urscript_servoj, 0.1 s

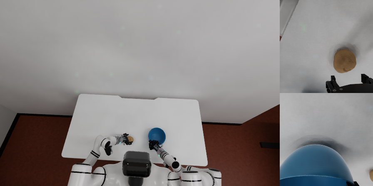R joints 5 90 13 96 -54 -29 90, 266 -87 80, 60 49 -63, -64 77 -2, 4. L joints 0 -117 -65 -100 149 -65 -147, 278 86 81, 28 -42 -86, 83 56 0, 62. Camera 9 -13 1320, 49 3 -87, 6 -100 0
servoj([0.0846, 1.5775, 0.2274, 1.6730, -0.9395, -0.4989, 1.5686]) # right
rq_move(237) # right
servoj([-0.0077, -2.0474, -1.1281, -1.7394, 2.5938, -1.1415, -2.5734]) # left
rq_move(2) # left

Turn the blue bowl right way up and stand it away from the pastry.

servoj([0.0766, 1.5832, 0.2307, 1.6624, -0.9557, -0.4913, 1.5760]) # right
rq_move(115) # right
servoj([-0.0125, -2.0360, -1.1228, -1.7393, 2.5904, -1.1348, -2.5776]) # left
rq_move(0) # left
